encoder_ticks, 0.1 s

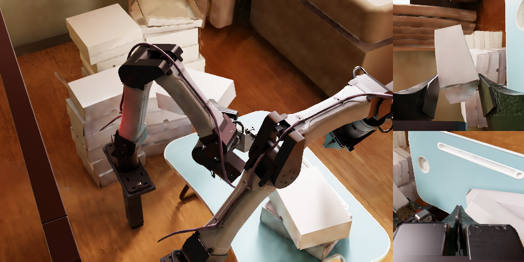R joints 4 129 132 -81 -30 -1, 434 -96 444, 15 51 -85, 19 -85 -48, 0. L joints -51 101 52 -74 -80 -37, 245 165 412, 71 69 -14, -7 -14 -99, 63. Camera -263 -744 1341, 32 64 -69, 89 -45 0
2090,3516,3555,1125,1708,2032,0,1463,3201,2644,1206,1134,1632,63

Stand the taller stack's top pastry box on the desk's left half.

2090,3516,3555,1125,1708,2032,0,1398,3235,2644,1294,1145,1722,59
